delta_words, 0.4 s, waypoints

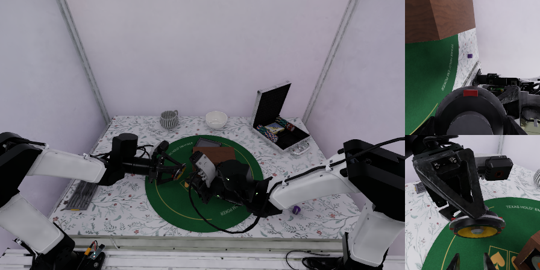R -43 510 383, -82 28 50, 52 -1 85, 23. L -89 513 413, 97 24 1, 24 -96 -13, 67. Camera 655, 0 65 76, 100 0 0

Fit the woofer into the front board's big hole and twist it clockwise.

R left 3 up 12 away 2 tipaway 1 tipleft 3 close 1 L right 3 up 7 near 6 cw 2 tipright 1 close 12
